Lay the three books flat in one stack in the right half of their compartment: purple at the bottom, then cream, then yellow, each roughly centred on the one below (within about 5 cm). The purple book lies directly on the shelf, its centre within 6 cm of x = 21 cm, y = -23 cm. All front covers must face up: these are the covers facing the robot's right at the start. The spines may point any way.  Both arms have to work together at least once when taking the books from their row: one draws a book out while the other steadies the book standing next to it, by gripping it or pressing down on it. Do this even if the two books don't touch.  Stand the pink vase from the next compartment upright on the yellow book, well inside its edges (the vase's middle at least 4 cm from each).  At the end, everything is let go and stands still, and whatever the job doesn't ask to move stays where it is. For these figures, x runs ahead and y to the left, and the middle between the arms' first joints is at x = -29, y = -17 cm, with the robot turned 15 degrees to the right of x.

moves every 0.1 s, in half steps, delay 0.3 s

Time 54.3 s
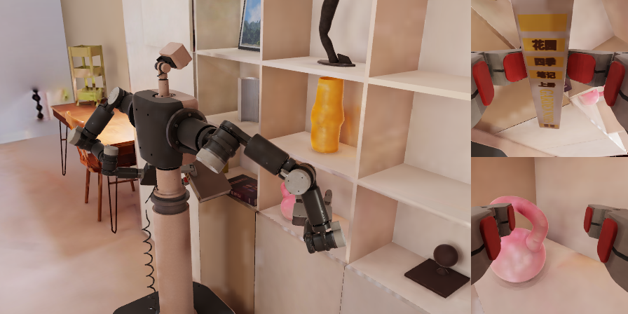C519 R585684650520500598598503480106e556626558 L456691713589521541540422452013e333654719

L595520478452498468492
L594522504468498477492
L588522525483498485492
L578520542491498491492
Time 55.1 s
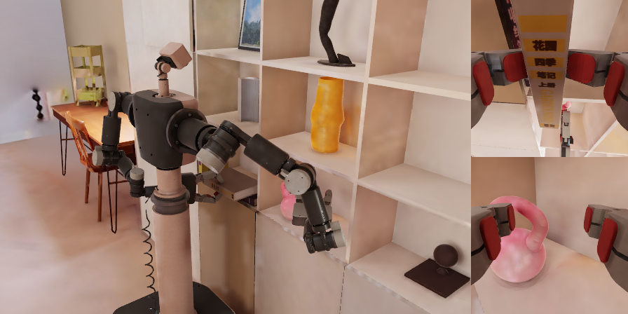C519 R585684650520500598598503480106e556626558 L491701708593508535508400500013e362668715

L505522506
L500514500502500501540
L501504498502500501540
L500502500500500500540
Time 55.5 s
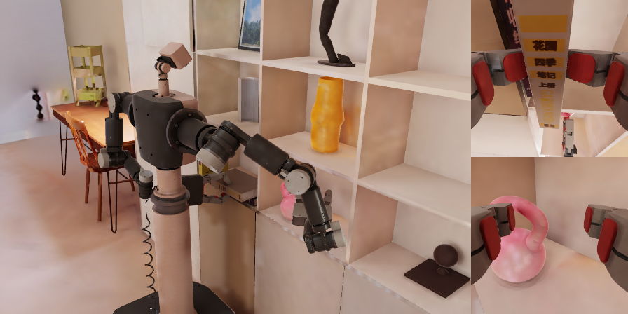C519 R585684650520500598598503480106e556626558 L497705713593508536508400500013e367669717

L500502500500500500519
L500500500500500500512
hold
hold
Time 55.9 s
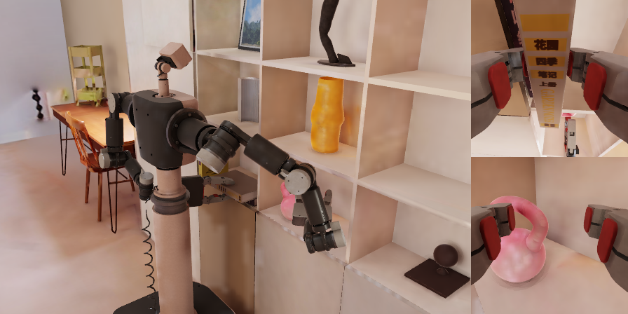C519 R585684650520500598598503480106e556626558 L497706713593508536508400500062e368669716

hold
hold
hold
hold
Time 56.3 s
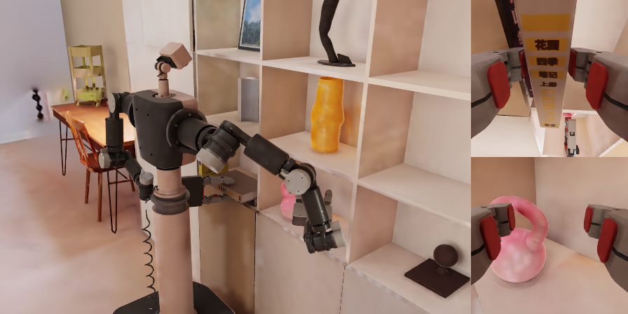C519 R585684650520500598598503480106e556626558 L497706713593508536508400500068e368669716

hold
hold
hold
hold
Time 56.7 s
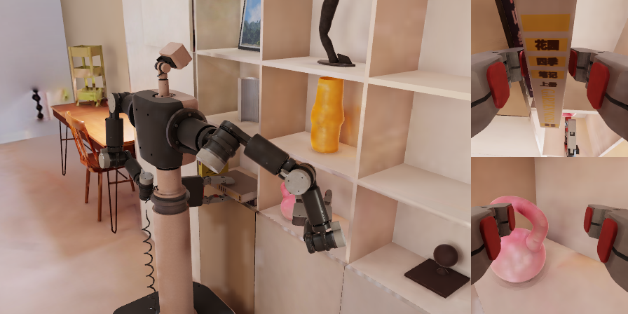C519 R585684650520500598598503480106e556626558 L497706713593508536508400500068e368669716

hold
hold
hold
hold
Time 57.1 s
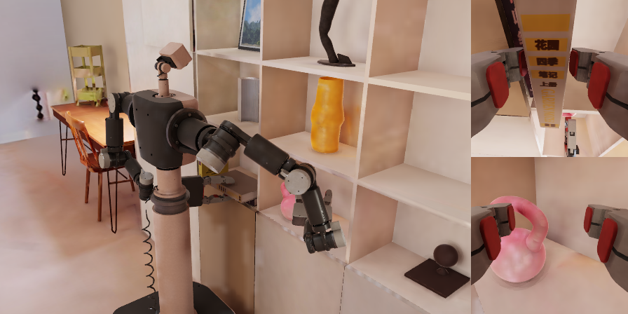C519 R585684650520500598598503480106e556626558 L497706713593508536508400500069e368669716

hold
hold
hold
hold
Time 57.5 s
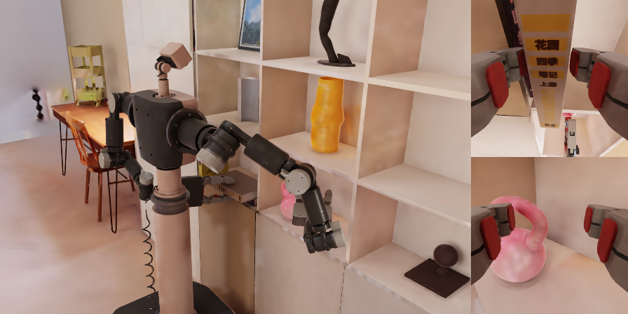C519 R585684650520500598598503480106e556626558 L497706713593508536508400500069e368669716

hold
hold
hold
hold
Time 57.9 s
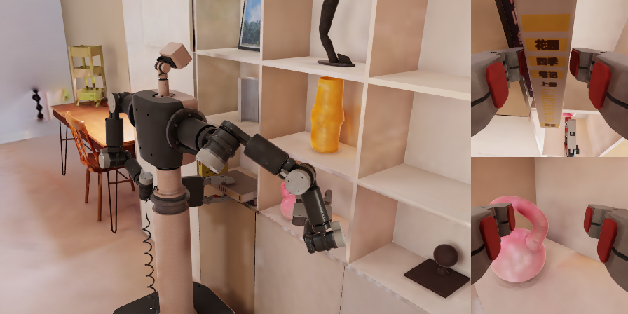C519 R585684650520500598598503480106e556626558 L497706713593508536508400500069e368669716

hold
hold
hold
hold
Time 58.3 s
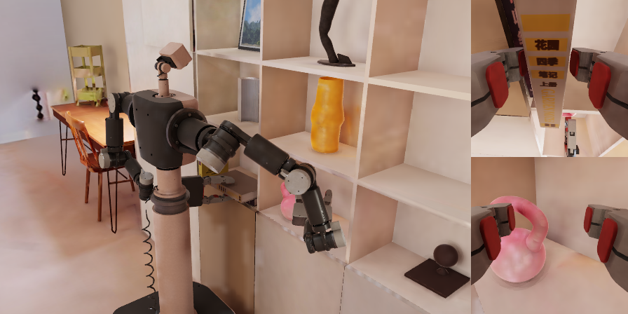C519 R585684650520500598598503480106e556626558 L497706713593508536508400500068e368669716

hold
hold
hold
hold
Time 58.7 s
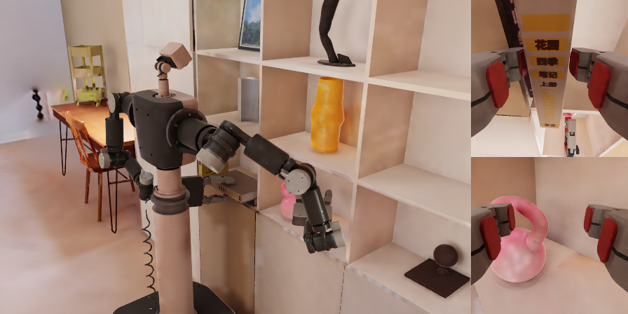C519 R585684650520500598598503480106e556626558 L497706713593508536508400500067e368669716

hold
hold
hold
hold
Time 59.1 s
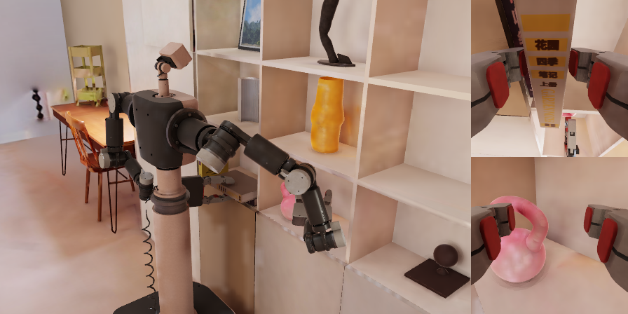C519 R585684650520500598598503480106e556626558 L497706713593508536508400500067e368669716

hold
hold
hold
hold
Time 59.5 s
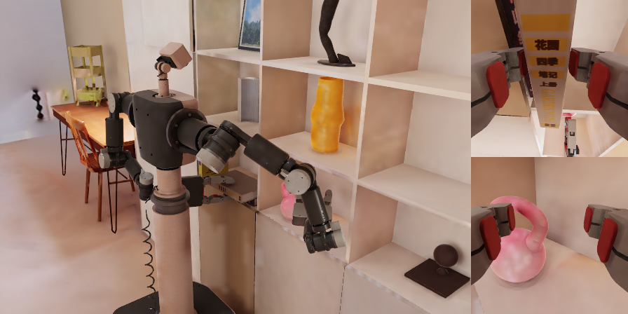C519 R585684650520500598598503480106e556626558 L497706713593508536508400500068e368669716

hold
hold
hold
hold
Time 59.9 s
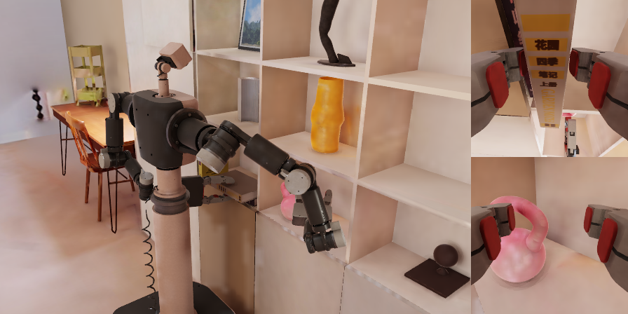C519 R585684650520500598598503480106e556626558 L497706713593508536508400500069e368669716

hold
hold
hold
hold
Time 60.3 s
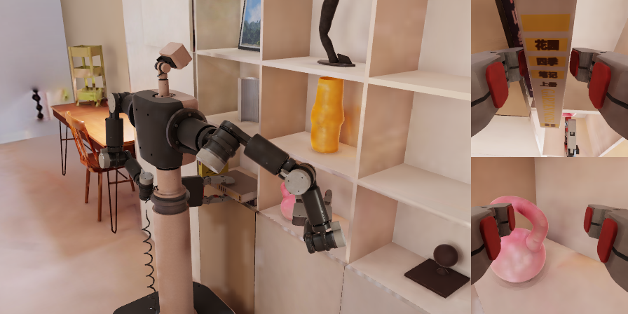C519 R585684650520500598598503480106e556626558 L497706713593508536508400500069e368669716

hold
hold
hold
hold
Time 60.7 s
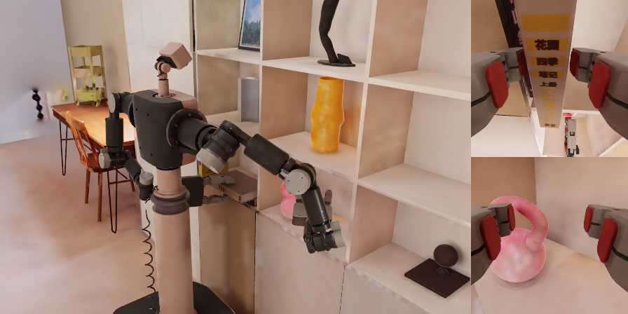C519 R585684650520500598598503480106e556626558 L497706713593508536508400500069e368669716

hold
hold
hold
hold
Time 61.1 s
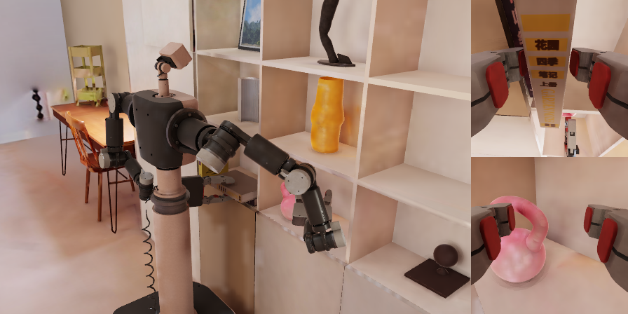C519 R585684650520500598598503480106e556626558 L497706713593508536508400500068e368669716

hold
hold
hold
hold
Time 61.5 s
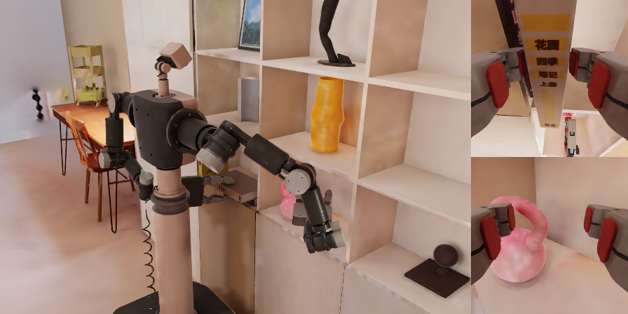C519 R585684650520500598598503480106e556626558 L497706713593508536508400500067e368669716

hold
hold
hold
hold
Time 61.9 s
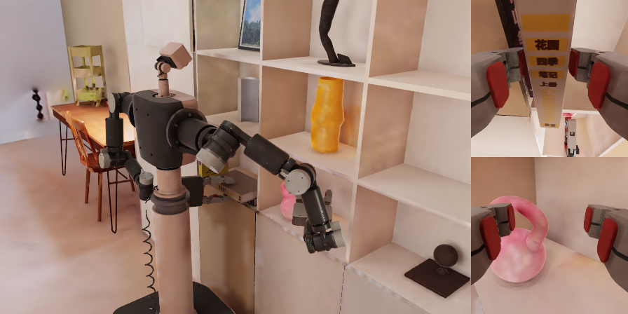C519 R585684650520500598598503480106e556626558 L497706713593508536508400500068e368669716

L475500490
L450502481
L431504472
L423502469
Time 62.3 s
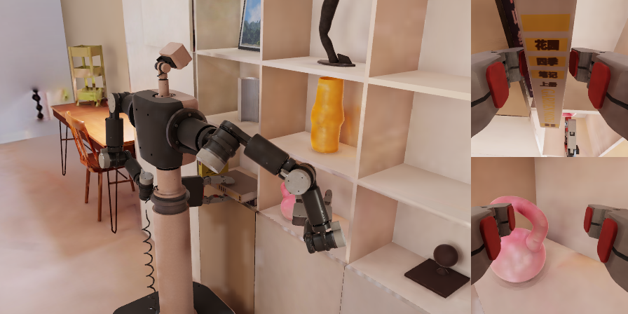C519 R585684650520500598598503480106e556626558 L496706713593507536508400499068e367669716

L455476460496506505500
L491448454496510509500
L520450480494506508500
L536466499495504506500
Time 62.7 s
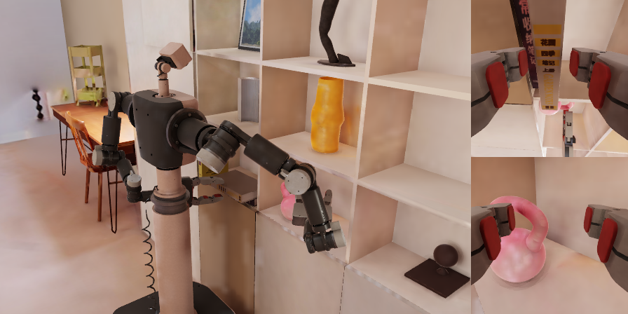C519 R585684650520500598598503480106e556626558 L484705707593508535509400500069e360667714

L544482517
L548494530
L550498534
L548498532
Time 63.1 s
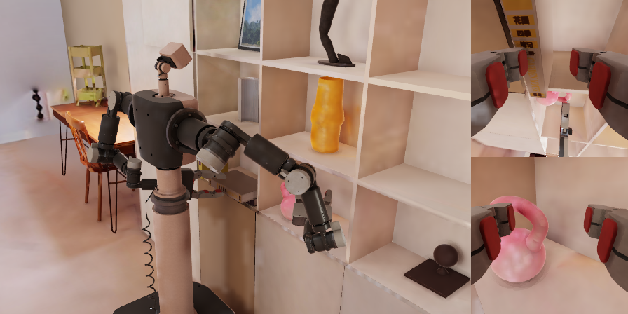C519 R585684650520500598598503480106e556626558 L488696702594514530514401502069e355666717

L544498532
L540496529
L506478512
L472460497
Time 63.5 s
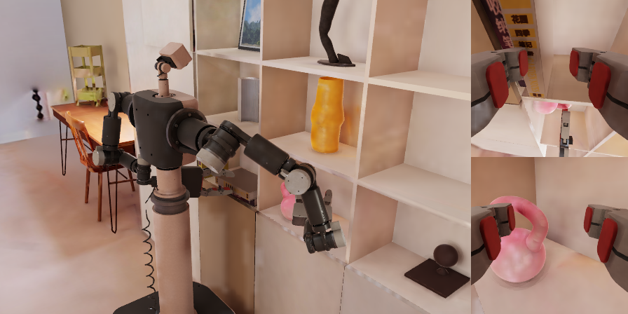C519 R585684650520500598598503480106e556626558 L498697709594515530515401502068e360668720

L447464508517500510507
L436472527535500520509
L430486543546498528514
L428498554554498534511e440474494
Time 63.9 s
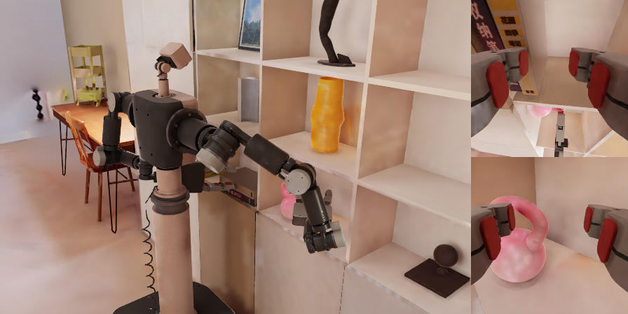C519 R585684650520500598598503480106e556626558 L497690711594514530515401498071e358667722

L431500558556498535515
L429500560557498534511
L440500563559498535510
L447502566559498535506
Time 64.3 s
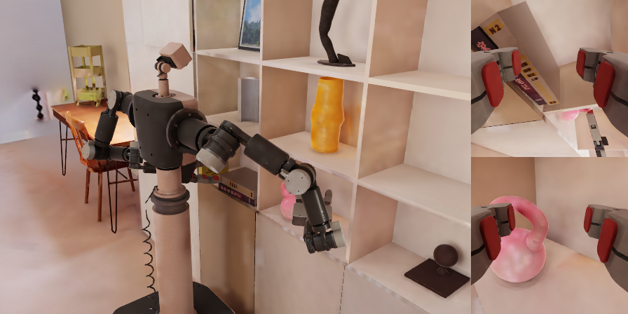C519 R585684650520500598598503480106e556626558 L483687721590522538536414463092e346663722

L457502573557498534500
L465502576559498535500
L472502573553498533500
L477502570548498530500
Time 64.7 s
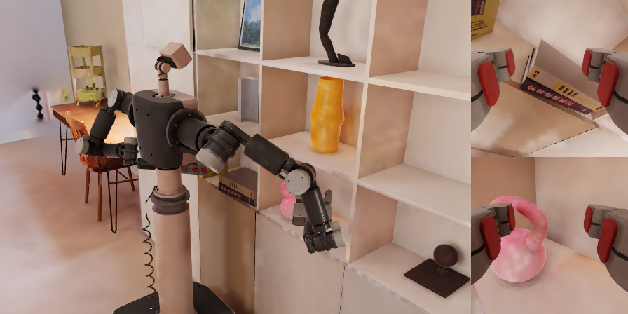C519 R585684650520500598598503480106e556626558 L471687735583525550555451433105e339659721

L482502551536498521500
L489500536527500514500e492494497
L494500518513500507500e492494494
L496502505
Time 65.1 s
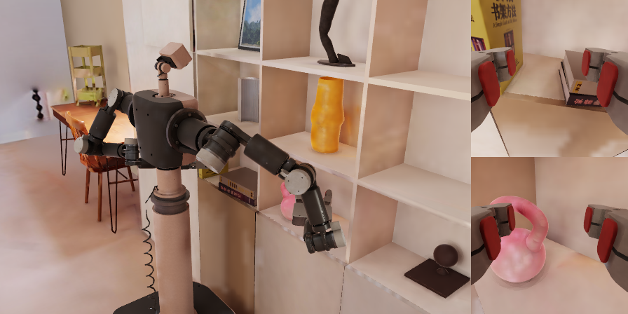C519 R585684650520500598598503480106e556626558 L465688750577522560563493423105e337658722

hold
hold
hold
hold
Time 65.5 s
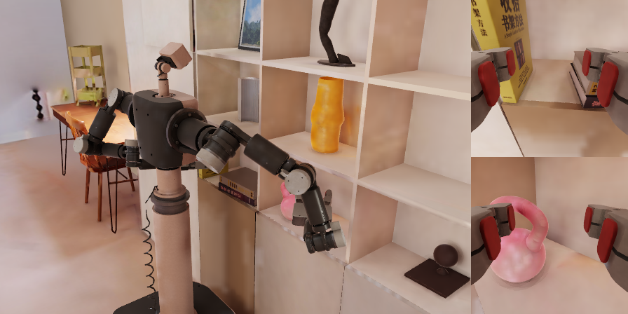C519 R585684650520500598598503480106e556626558 L464687754575520563564503423105e336657722

hold
hold
hold
hold
